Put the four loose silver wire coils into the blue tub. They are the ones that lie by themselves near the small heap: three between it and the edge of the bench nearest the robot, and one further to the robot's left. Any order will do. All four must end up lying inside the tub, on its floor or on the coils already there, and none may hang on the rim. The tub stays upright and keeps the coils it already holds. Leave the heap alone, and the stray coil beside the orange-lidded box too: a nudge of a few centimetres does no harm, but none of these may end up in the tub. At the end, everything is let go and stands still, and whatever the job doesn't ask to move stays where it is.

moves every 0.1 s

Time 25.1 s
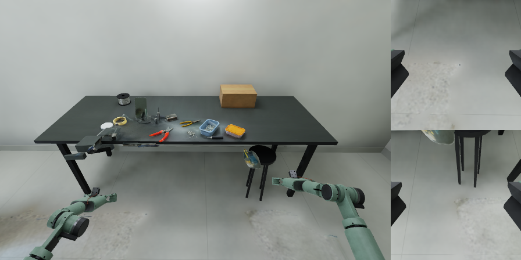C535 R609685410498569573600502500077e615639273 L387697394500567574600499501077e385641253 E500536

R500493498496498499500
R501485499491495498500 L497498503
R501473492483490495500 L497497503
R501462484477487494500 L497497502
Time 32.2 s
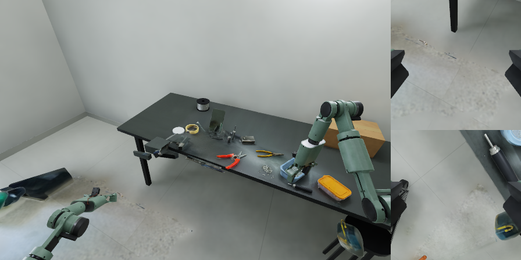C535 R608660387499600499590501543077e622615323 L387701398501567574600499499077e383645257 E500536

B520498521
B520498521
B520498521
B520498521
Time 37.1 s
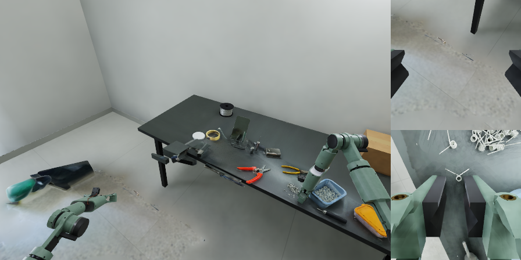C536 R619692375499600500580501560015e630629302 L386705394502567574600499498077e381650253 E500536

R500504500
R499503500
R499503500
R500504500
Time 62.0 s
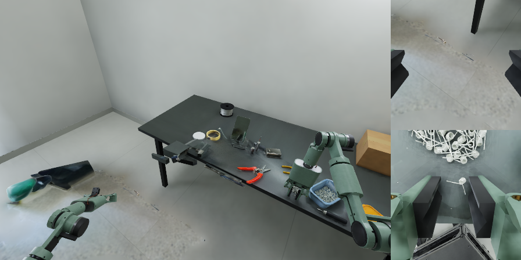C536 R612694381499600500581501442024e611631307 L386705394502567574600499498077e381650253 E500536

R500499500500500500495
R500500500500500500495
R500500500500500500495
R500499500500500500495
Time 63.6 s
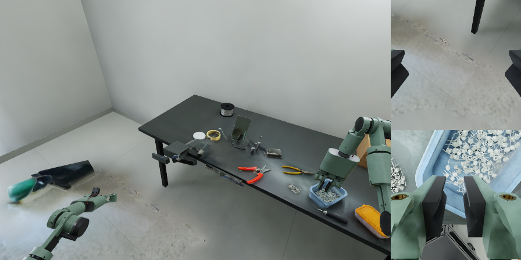C536 R639677378499600500582500443015e628624309 L386705394502567574600499498077e381650253 E500536

R521509498
R508505499
R502501500
hold
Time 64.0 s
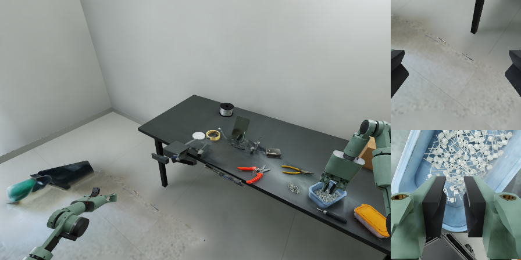C536 R645680377500600499581500442015e631624307 L386705394502567574600499498077e381650253 E500536

hold
R500505500
R500510501
R499516501
R499521501
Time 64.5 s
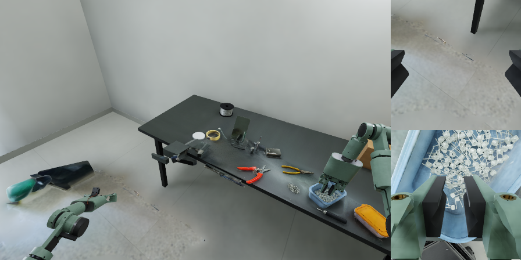C536 R645683378500600500581500442015e631624307 L386705394502567574600499498077e381650253 E500536

R500518501
R500513500
R500507500
hold
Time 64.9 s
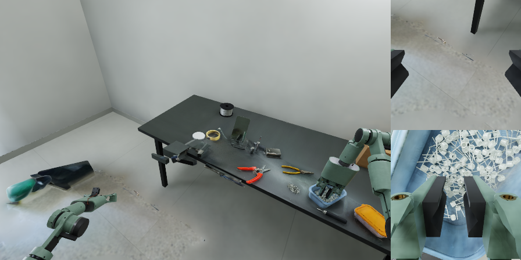C536 R645689378500600500581500442015e630626306 L386705394502567574600499498077e381650253 E500536

hold
hold
R500499500500500501514
R500499500500500501514
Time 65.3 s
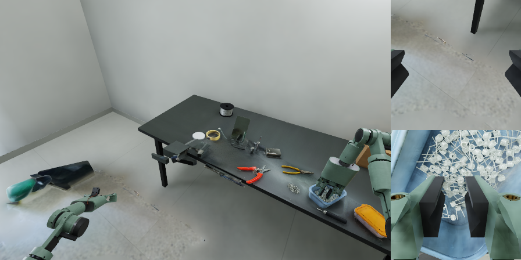C536 R645689378499600500582501442022e630626306 L386705394502567574600499498077e381650253 E500536

R500491499500500500511
R500482498
R504467489
R507456481
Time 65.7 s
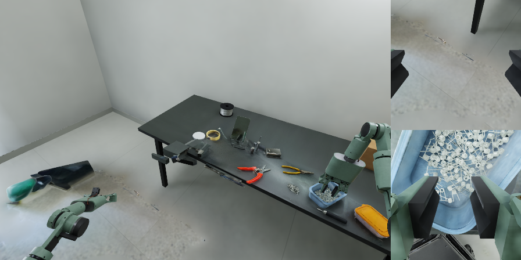C536 R645679375499600500582501442028e632625305 L386705394502567574600499498077e381650253 E500536

R511462469
R513470461
R512482468
R509491477
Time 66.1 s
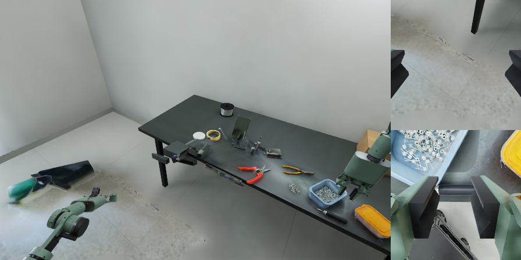C536 R650668361499600500581501442028e638626300 L386705394502567574600499498077e381650253 E500536

R504496488
R501499497
hold
hold
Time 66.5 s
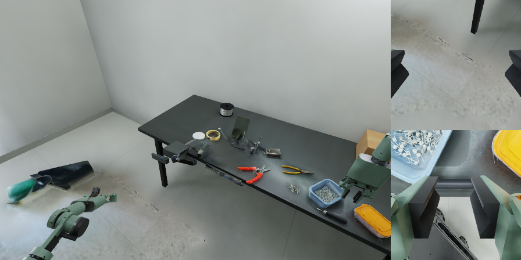C536 R651667359499600499581500442028e639627298 L386705394502567574600499498077e381650253 E500536

hold
hold
hold
hold
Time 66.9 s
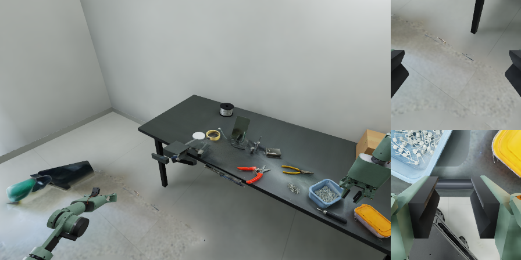C536 R651667359499600499581501442028e640627298 L386705394502567574600499498077e381650253 E500536

hold
hold
hold
hold
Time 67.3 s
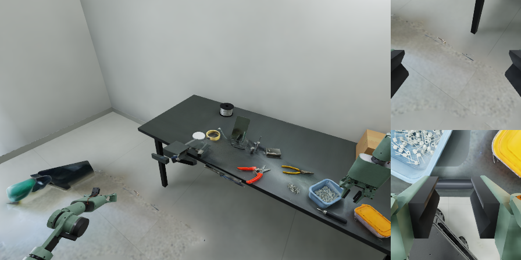C536 R651667359499600499581501442028e640627298 L386705394502567574600499498077e381650253 E500536

hold
hold
hold
hold
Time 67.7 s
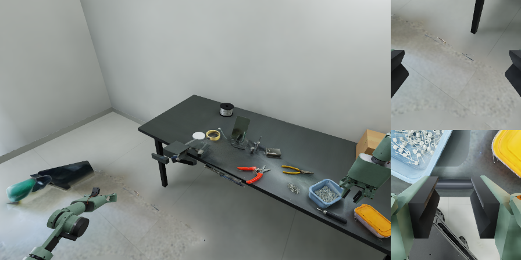C536 R651667359499600499581501442028e640627298 L386705394502567574600499498077e381650253 E500536

done
